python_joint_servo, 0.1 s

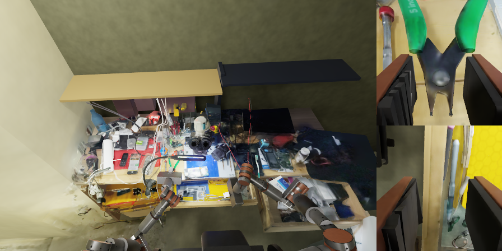R joints -50 75 50 -108 42 117 -27, 353 -159 53, 8 8 -99, 99 7 8, 25. L joints -96 -100 130 -111 35 85 -39, 535 199 64, 74 -6 -67, -8 -100 0, 26. Camera -44 72 1226, 64 1 -77, -3 -100 -3
right.servo_j([-0.870, 1.307, 0.867, -1.882, 0.737, 2.041, -0.479])
right.gripper.move(0.025)
left.servo_j([-1.683, -1.744, 2.264, -1.942, 0.618, 1.482, -0.678])
left.gripper.move(0.026)

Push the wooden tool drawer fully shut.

right.servo_j([-0.920, 1.364, 0.684, -1.925, 0.527, 2.013, -0.334])
right.gripper.move(0.026)
left.gripper.move(0.000)
